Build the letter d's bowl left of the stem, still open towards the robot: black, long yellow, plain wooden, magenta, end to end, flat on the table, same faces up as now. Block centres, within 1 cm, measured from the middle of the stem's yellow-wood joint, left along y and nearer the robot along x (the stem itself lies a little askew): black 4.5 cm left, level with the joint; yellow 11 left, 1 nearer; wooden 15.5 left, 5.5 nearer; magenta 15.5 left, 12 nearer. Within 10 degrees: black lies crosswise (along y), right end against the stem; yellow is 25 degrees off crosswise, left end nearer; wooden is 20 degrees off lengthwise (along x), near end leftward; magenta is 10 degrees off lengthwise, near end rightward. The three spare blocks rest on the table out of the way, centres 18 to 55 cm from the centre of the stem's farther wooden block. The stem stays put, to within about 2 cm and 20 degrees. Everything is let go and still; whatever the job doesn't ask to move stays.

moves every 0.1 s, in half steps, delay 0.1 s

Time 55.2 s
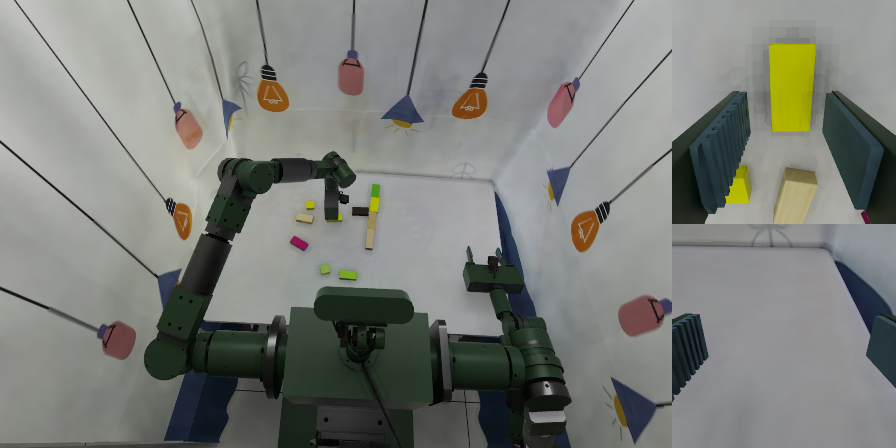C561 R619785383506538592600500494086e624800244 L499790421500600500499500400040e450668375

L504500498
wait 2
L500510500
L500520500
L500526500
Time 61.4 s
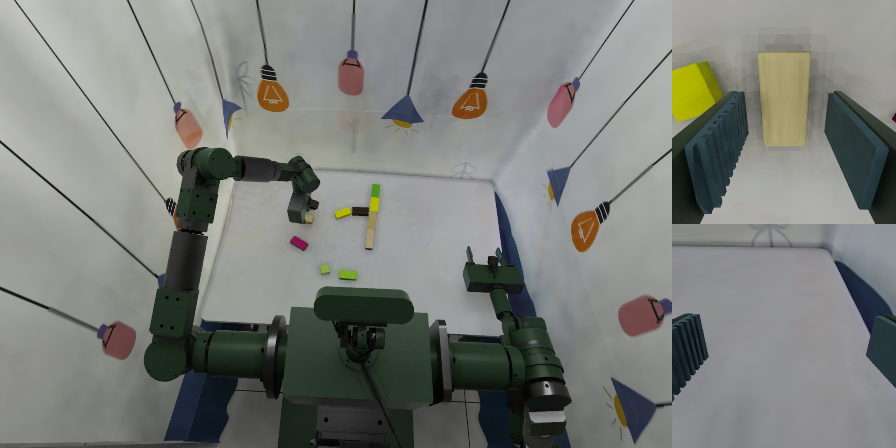C561 R619785383506538592600500494086e624800244 L474793420500600500478500402043e430663378

L500522500e520506501
L500514500e522500497
L502508498500500500471
L500504500500500500471
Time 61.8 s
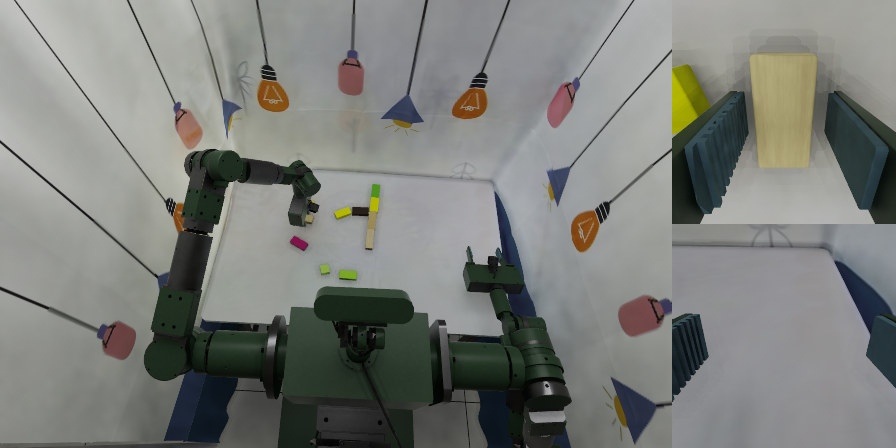C561 R619785383506538592600500494086e624800244 L474797420500600500479500402028e433664378

L502502500500500500485
L500500500500500500488
L500500500500500500488
L500500500500500500488
L500482500
L500464500
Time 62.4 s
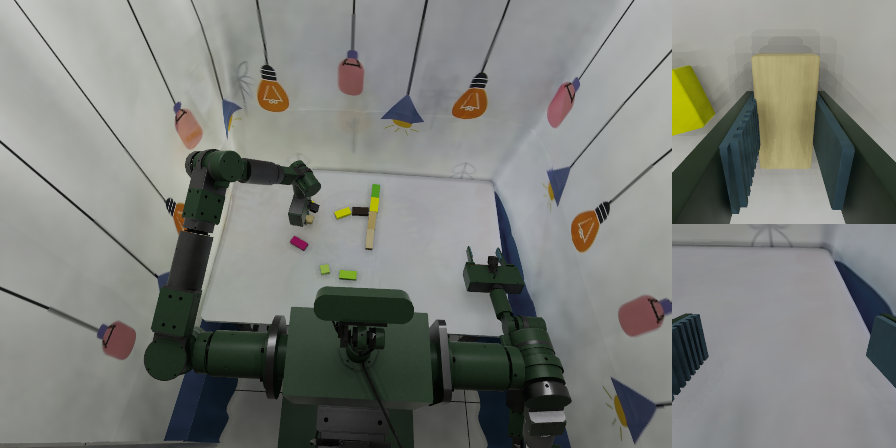C561 R619785383506538592600500494086e624800244 L474796420500600500479500402026e433663378

L504460500500494500490
L506464500500488500490
L520478495500464500490
L531492490500442500490e555482477
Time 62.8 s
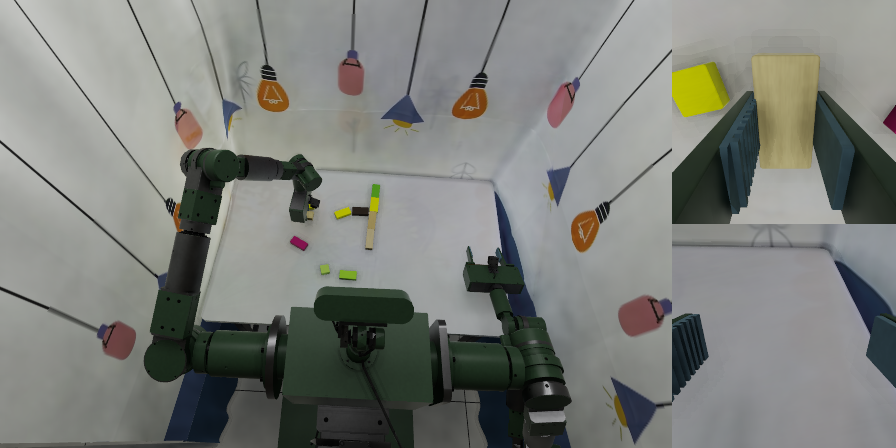C561 R619785383506538592600500494086e624800244 L476789419500600500493500400026e436660375

L541498488500426500490e571486474
L545498487500416500490
L547500485500414500490
L547502485500412500490
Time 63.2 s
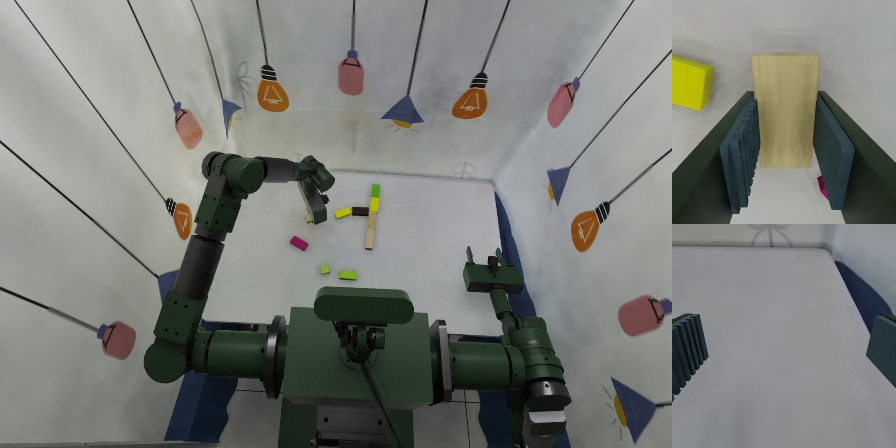C561 R619785383506538592600500494086e624800244 L485789416500600500552500415026e448658370

L545506487500418500490
L543508487500422500490
L531506490500446502490e524508493
L518504493500468502490e502506504
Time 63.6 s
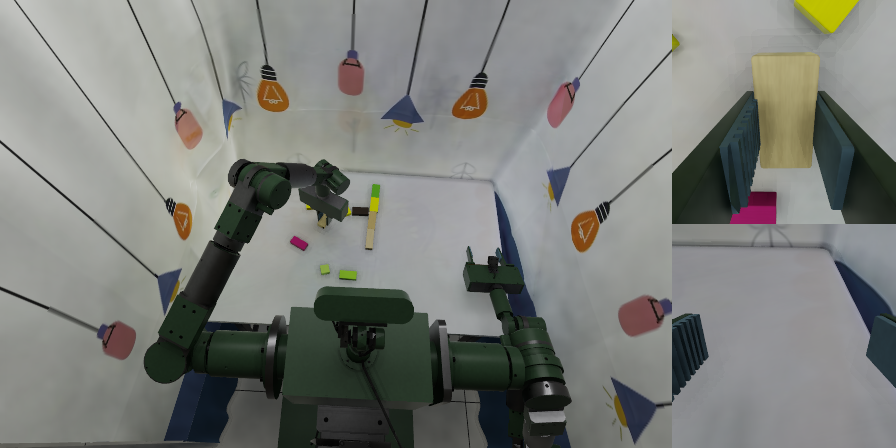C561 R619785383506538592600500494086e624800244 L494790413500600501589500455026e459658366

L506502498500486500490
hold
hold
hold
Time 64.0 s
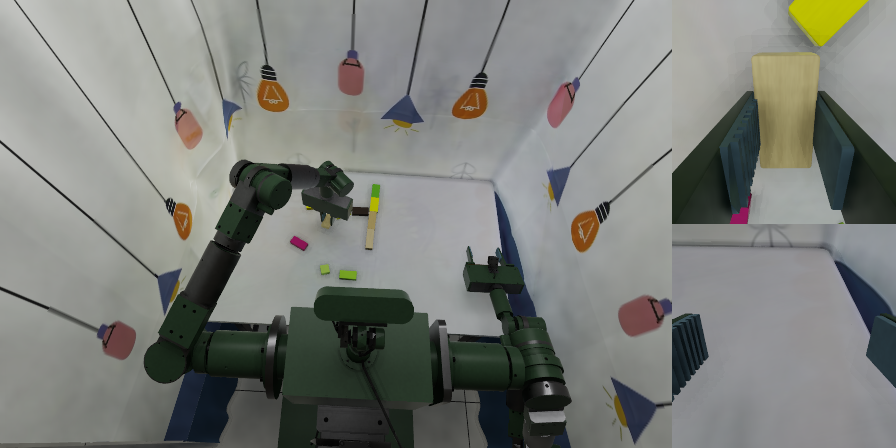C561 R619785383506538592600500494086e624800244 L494790413500600501592500461026e459659366

L500512500
L500524498
L500528498
L500526498e487518519
L500518500e479516519
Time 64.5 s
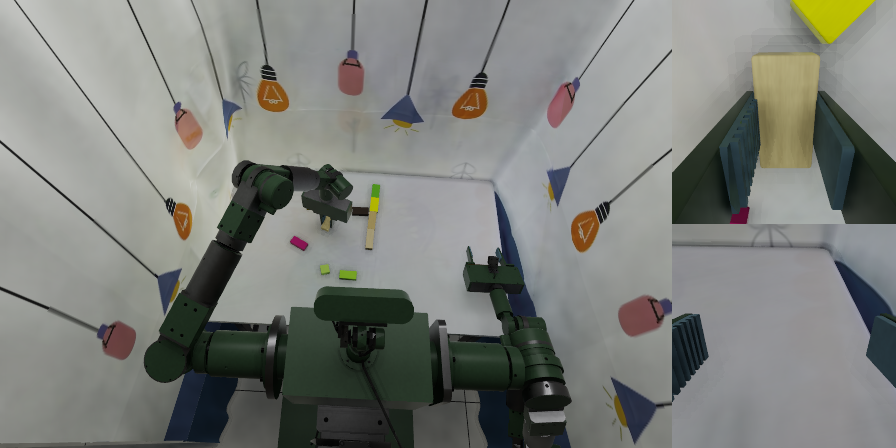C561 R619785383506538592600500494086e624800244 L495795413500600501592500460026e459661368

L500512500
L498506500500498500514
L500502500500498500513
L500502500500500500505e486502509
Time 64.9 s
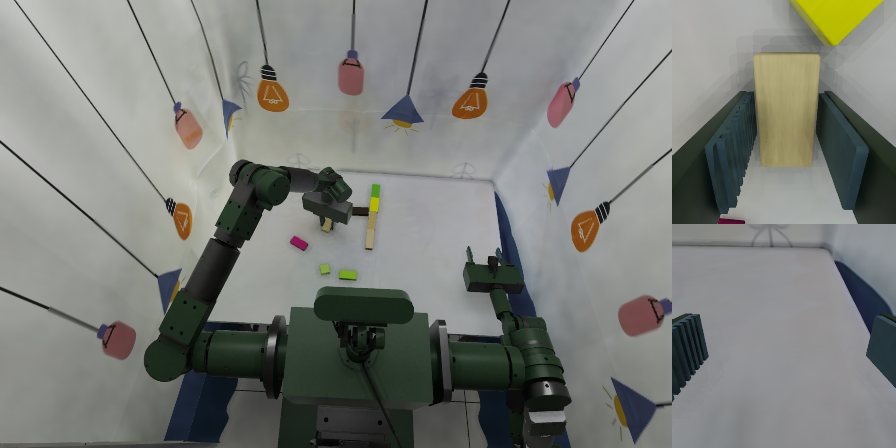C561 R619785383506538592600500494086e624800244 L494797413500600501592500461039e457663370

Le486502509
hold
hold
hold
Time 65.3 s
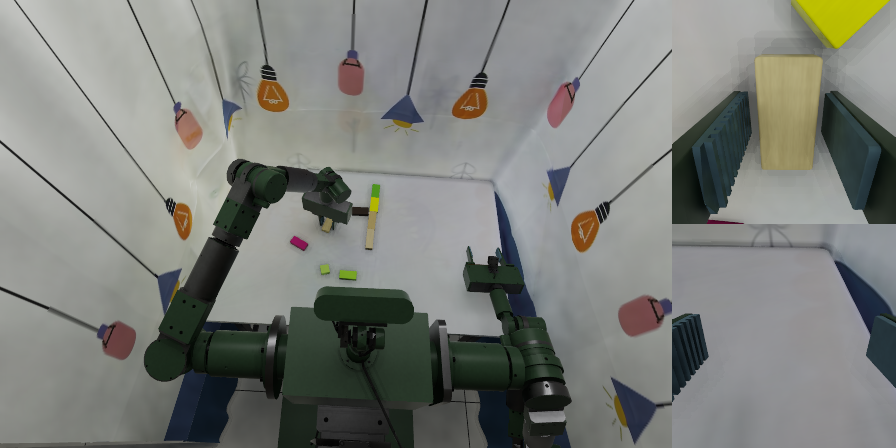C561 R619785383506538592600500494086e624800244 L494797413500600501592500461039e456664371

hold
L500482500
L500464500
L496460498500494500500
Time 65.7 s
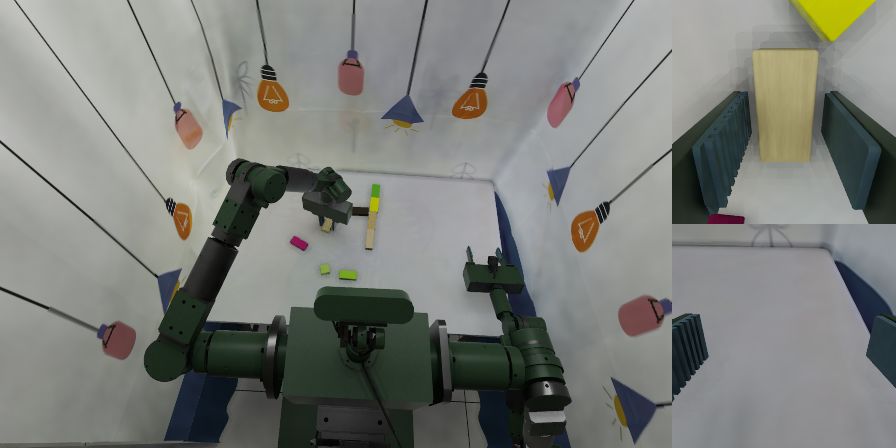C561 R619785383506538592600500494086e624800244 L494794413500600500592500461039e455662370

L494464496500488500500
L477478485500462500500e481470487
L462488474502440500500e483466483
L452494465500426500500
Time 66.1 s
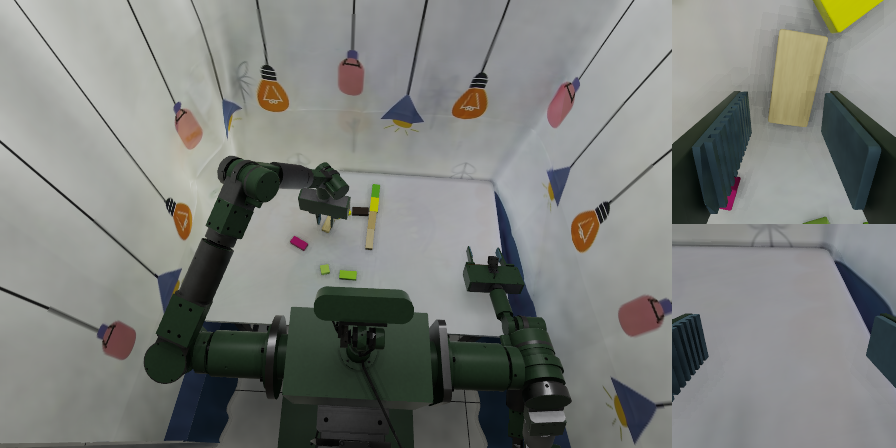C561 R619785383506538592600500494086e624800244 L491789410500600500598500481039e453656367

L448494463500414500500
L444498463500410500500
L444502461500412500500
L446504463500416502500
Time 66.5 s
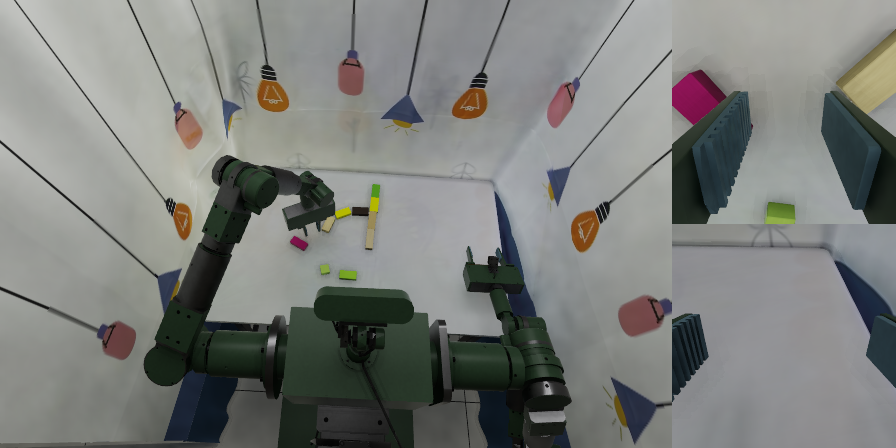C561 R619785383506538592600500494086e624800244 L480789401500600500590500545039e454649361

L450506465502420502500
L466506474502444500500e494488492
L479504485500466500500e480494503
L490502495500486500500
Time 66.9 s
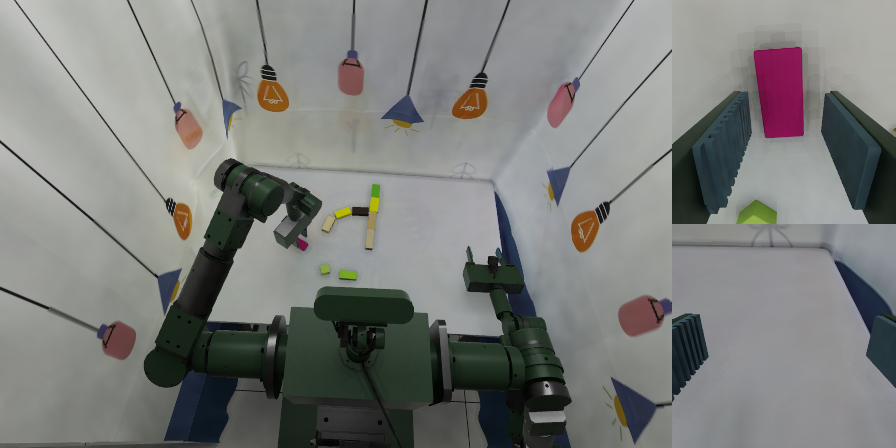C561 R619785383506538592600500494086e624800244 L471790395500600501555500584039e456645356

L498502498
hold
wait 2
L500510498
L502518500
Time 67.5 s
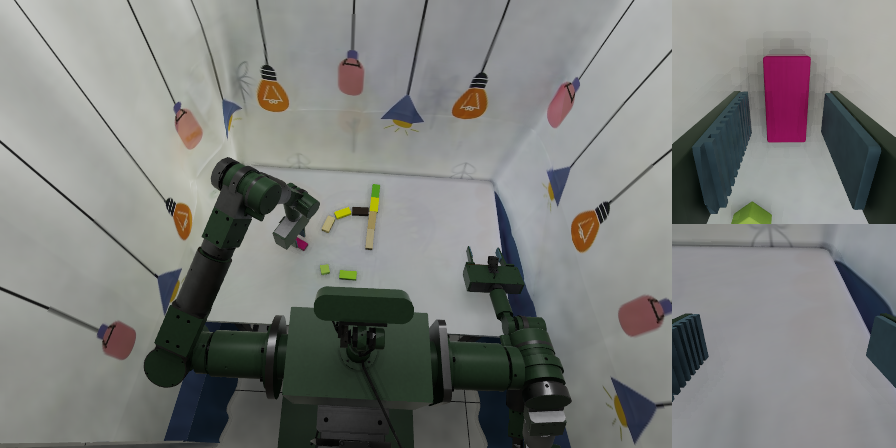C561 R619785383506538592600500494086e624800244 L471791395500600501554499584039e455646357

L502526500
L500530498e491520525
L500524498e485516523
L500516498
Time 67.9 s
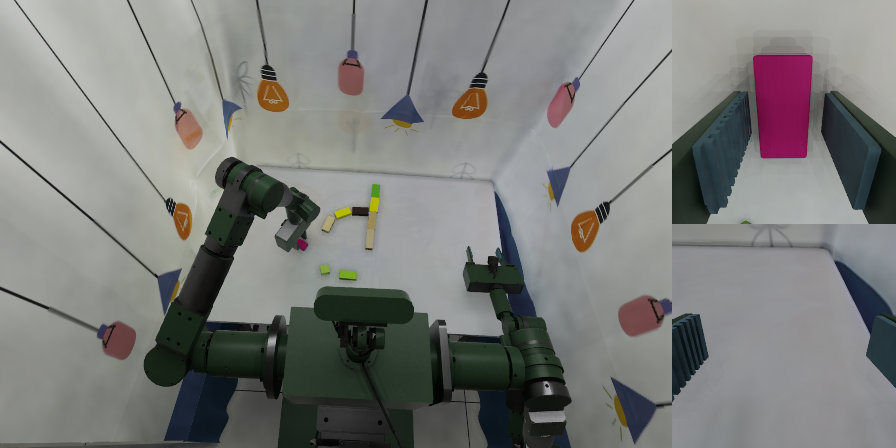C561 R619785383506538592600500494086e624800244 L471796395499600501554500584039e456648360

L500508500500500500474
L500504500500500500474
L500500500500500500488
L500500500498500500489e488500507
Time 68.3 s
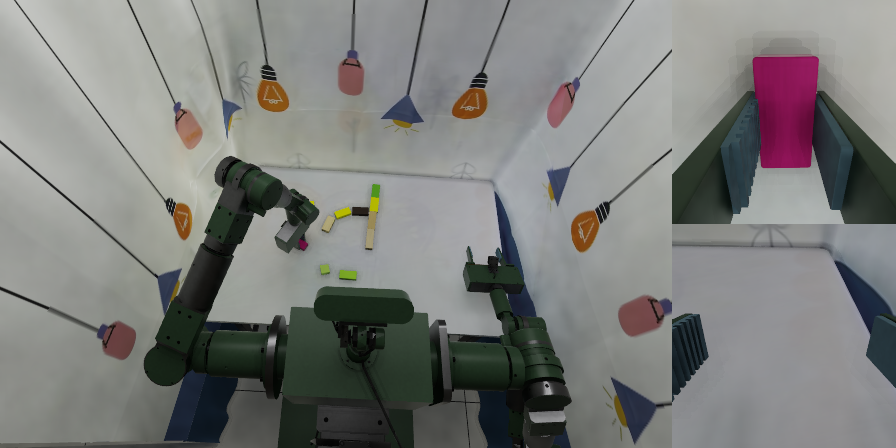C561 R619785383506538592600500494086e624800244 L471797395499600501554500584025e455649361

L500500500498500500489e488502507
hold
hold
hold
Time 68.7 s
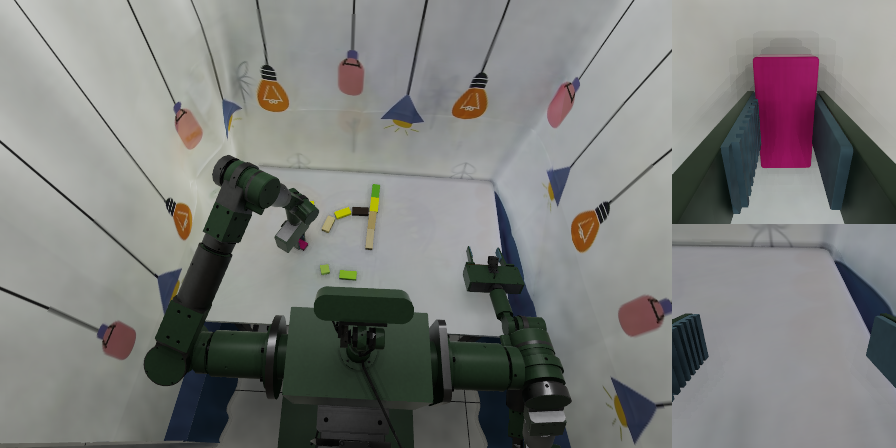C561 R619785383506538592600500494086e624800244 L471797395499600500554500584026e453649361

L500482500
L500464500
L504460502502504500490
L510464501502510500490
L528478502500532500490e474494506
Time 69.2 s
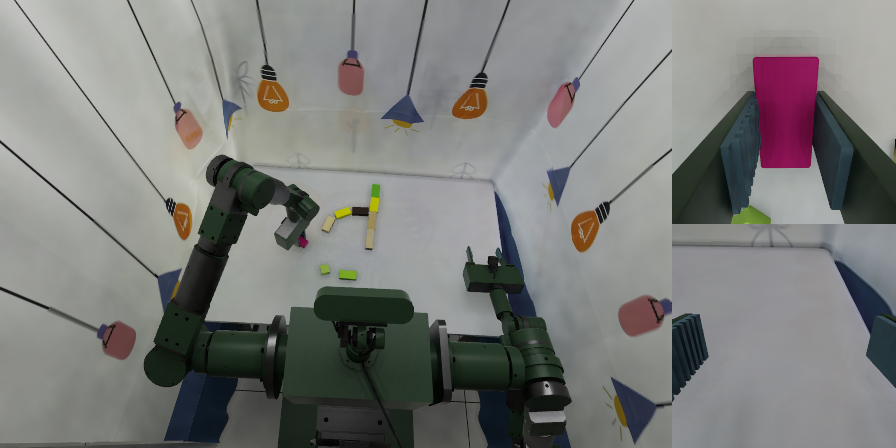C561 R619785383506538592600500494086e624800244 L472790394499600501557500582026e451646360

L546490503500550500490e475508519
L560498504500564498490
L566502504500572498490
L564506504500570500490
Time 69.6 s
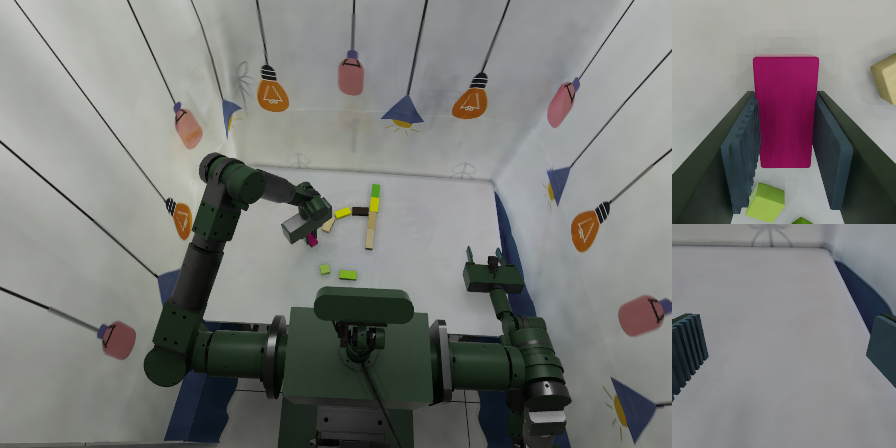C561 R619785383506538592600500494086e624800244 L484789395500600501588499548025e449648362

L562510504500566500490
L544508503500546500490
L528506500500528500490
L512504501500514500490
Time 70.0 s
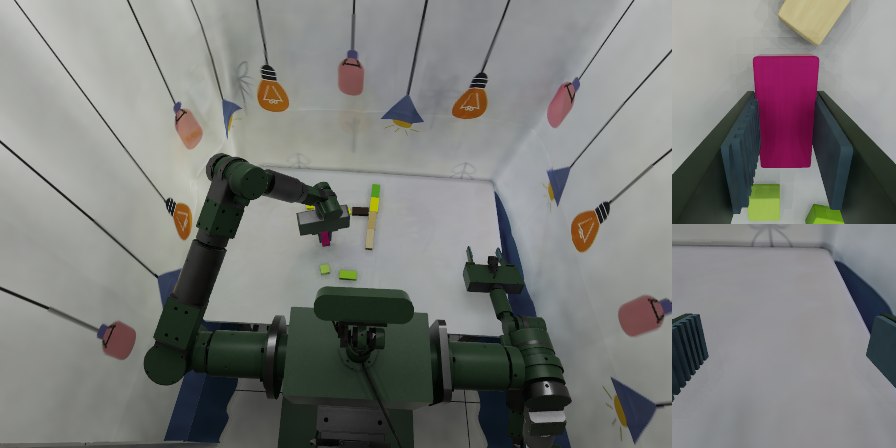C561 R619785383506538592600500494086e624800244 L493790396501600501599499514025e449653366

Le492508508
hold
hold
hold
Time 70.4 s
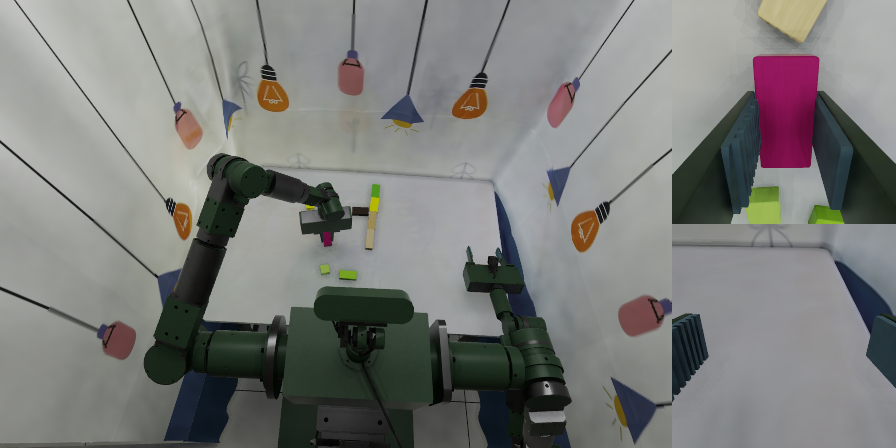C561 R619785383506538592600500494086e624800244 L494791396501600501599499512025e449654367

hold
L500510500
L498520500
L498526500
L500526500
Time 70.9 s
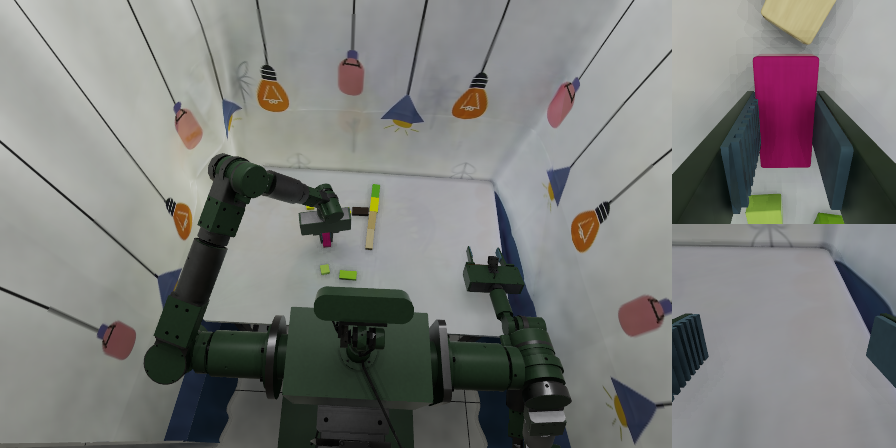C561 R619785383506538592600500494086e624800244 L493794396500600501599500512026e449656368

L500518500
L500512500e493516514
L502506500500498502514e489512513
L500502500498500502513
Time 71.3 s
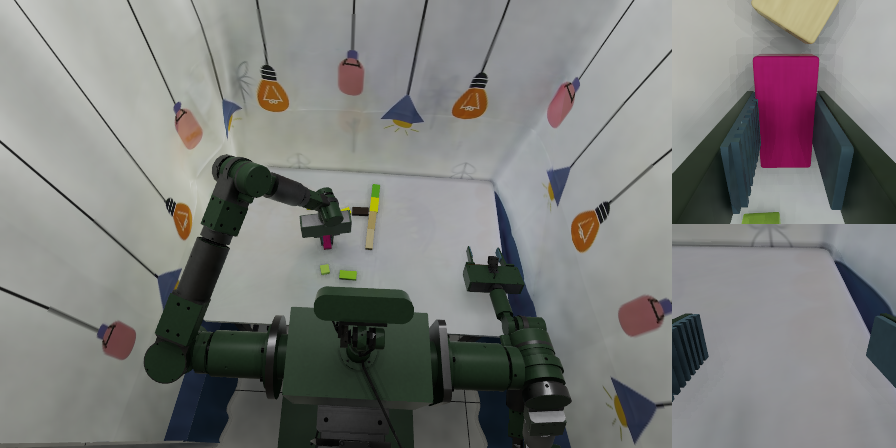C561 R619785383506538592600500494086e624800244 L494797396500600501599500512033e450658370

L500500500500500500506
hold
hold
hold
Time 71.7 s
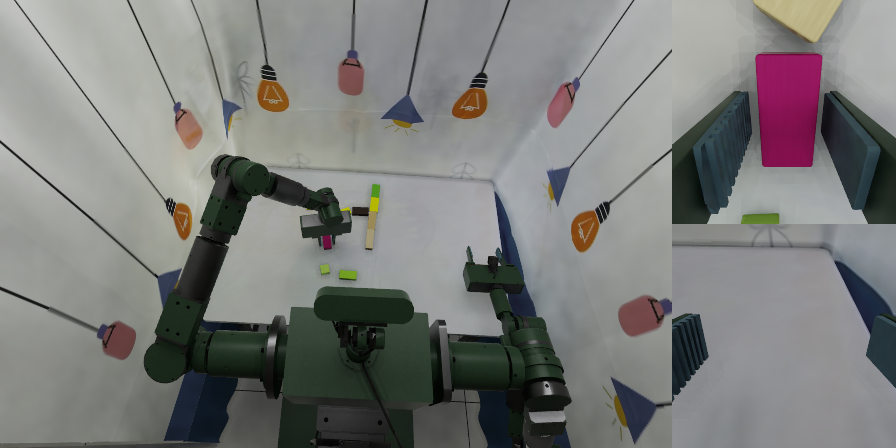C561 R619785383506538592600500494086e624800244 L493797396500600501599500513039e449658370

hold
L500478500
L500456500
L498436508
L495426512
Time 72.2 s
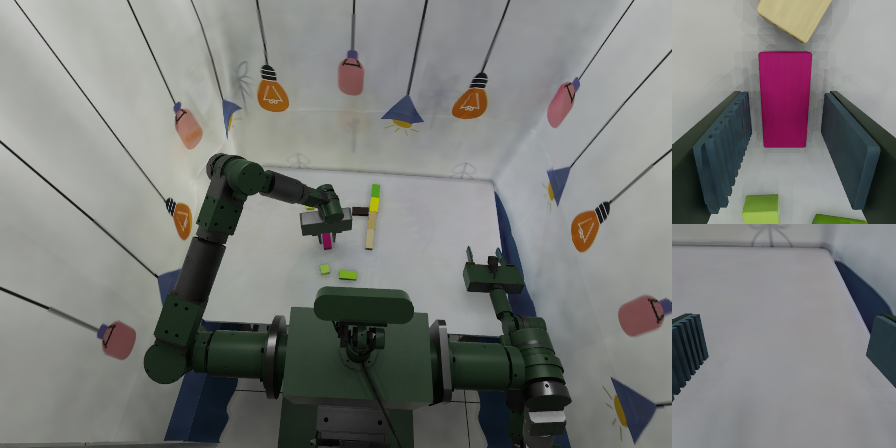C561 R619785383506538592600500494086e624800244 L494789396500600501599500512039e446655369

L486422533500500500540
L481422553500500500540
L476428564500498500526
L474432568500498498506
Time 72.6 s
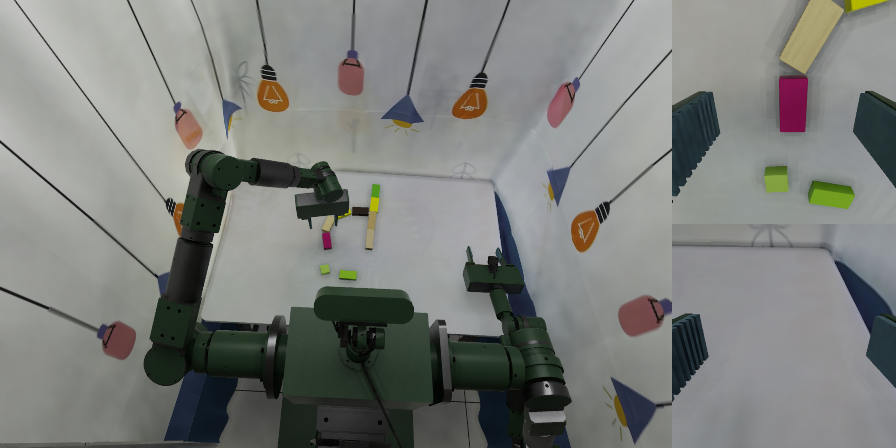C561 R619785383506538592600500494086e624800244 L490773406499600500599501512079e438650367

L479452549
L488470531
L495486512
L498496504
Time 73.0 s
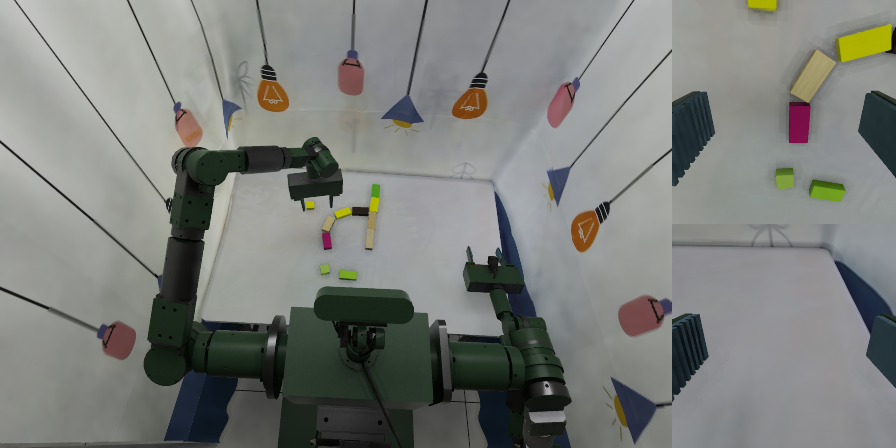C561 R619785383506538592600500494086e624800244 L487766414500600501599500513080e433650368

hold
hold
hold
hold
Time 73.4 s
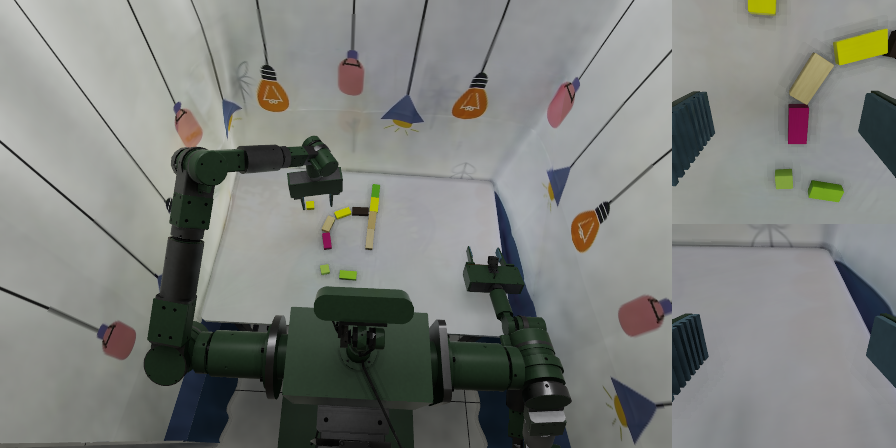C561 R619785383506538592600500494086e624800244 L487766414500600501599500513080e433650368

hold
hold
hold
hold
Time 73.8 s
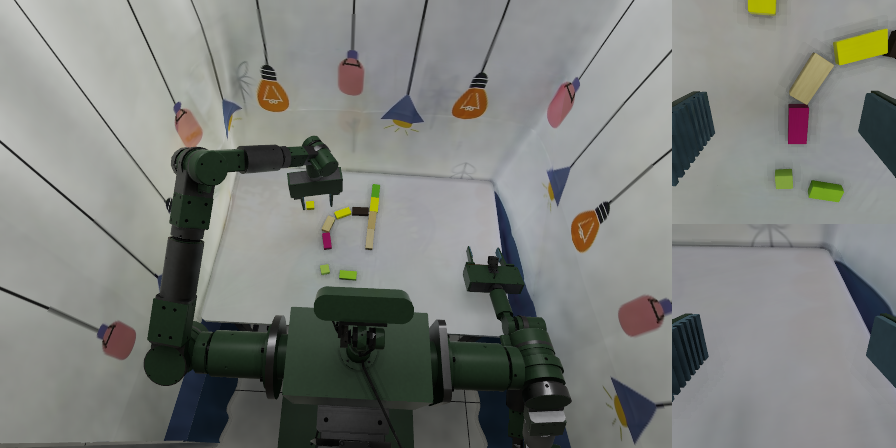C561 R619785383506538592600500494086e624800244 L487766414500600501599500513080e433650368

hold
hold
hold
hold
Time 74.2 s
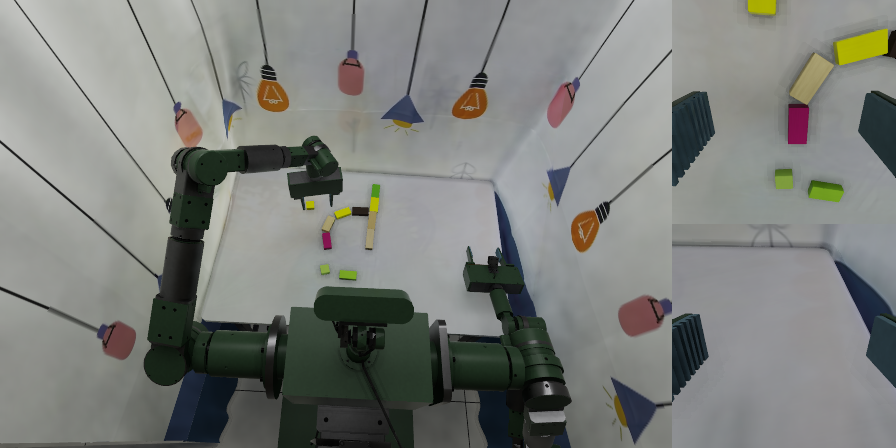C561 R619785383506538592600500494086e624800244 L487766414500600501599500513080e433650368

done
